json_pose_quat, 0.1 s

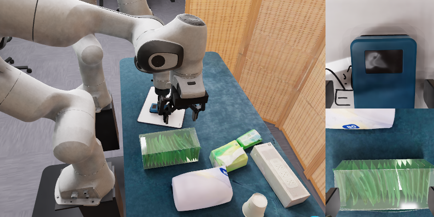R 320 -248 293, -3 -1 -100, -100 0 3, 85. L 326 112 22, -1 1 -100, -33 -94 -1, 85. Camera 163 -773 839, 14 73 -67, 98 -18 1
{"right": {"position": [0.320, -0.248, 0.293], "rotation": [0.014, 0.708, -0.706, -0.007], "gripper": 0.085}, "left": {"position": [0.326, 0.112, 0.022], "rotation": [0.006, -0.985, 0.170, 0.004], "gripper": 0.085}}

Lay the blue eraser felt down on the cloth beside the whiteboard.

{"left": {"position": [0.334, 0.103, 0.020], "rotation": [0.002, -0.987, 0.162, 0.004], "gripper": 0.045}}
